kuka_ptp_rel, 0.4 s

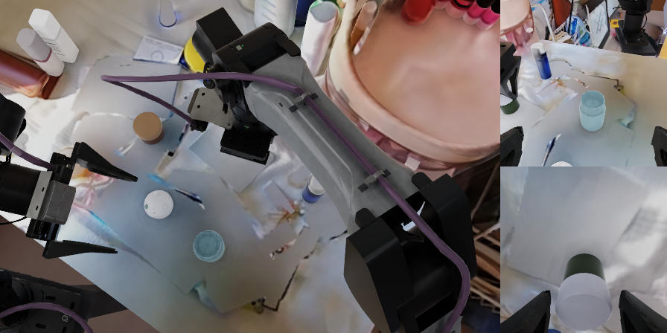R joints 46 137 120 -73 0 -41, 323 20 54, -1 -1 -100, 100 -7 -1, 48. L joints 3 68 31 -57 72 96, 155 158 156, 3 -95 -31, -100 -3 -3, 88. Camera 112 -25 704, 25 6 -97, 23 -97 0

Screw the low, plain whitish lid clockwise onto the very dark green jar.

R: PTP_REL {A1 0.04, A2 0.03, A3 0.05, A4 -0.06, A5 0.00, A6 0.04}
R: GRIP(49.4)
L: PTP_REL {A1 0.02, A2 -0.93, A3 -0.43, A4 1.00, A5 0.06, A6 -1.56}
L: GRIP(88.2)
